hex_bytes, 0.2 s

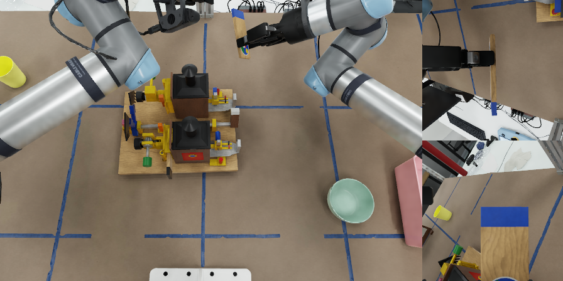R 95 582 488, -79 60 13, 59 68 44, 49. L 12 480 537, 56 70 44, -81 57 13, 26. Camera 796, 1 94 35, 100 -1 0

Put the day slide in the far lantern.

7FB8017FB7FD7F67FEE36800800800800800800B4F
